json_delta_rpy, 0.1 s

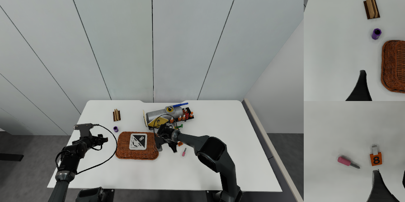R 301 -94 101, 13 -33 -94, 97 25 5, 32. L 257 342 255, 60 7 -79, 12 -99 0, 60. Camera -60 24 955, 63 2 -77, 1 -100 -2

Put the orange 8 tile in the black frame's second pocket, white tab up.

{"right": {"position": {"x": 1.5, "y": -2.3, "z": -8.9}, "rotation": {"roll": -0.7, "pitch": 0.3, "yaw": 2.0}}}
